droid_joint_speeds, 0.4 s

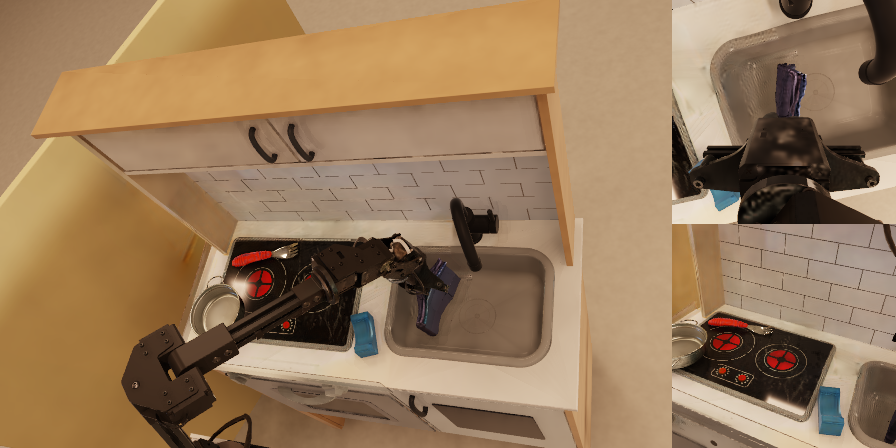R joints -41 18 2 7 57 -30, 304 -240 149, 19 -3 -98, -23 -97 -1, 9. Camera 6 -499 914, 41 43 -80, 21 -90 -38

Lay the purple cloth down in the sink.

[-0.23, 0.39, -0.19, 0.05, -0.13, -0.30, 1.00]
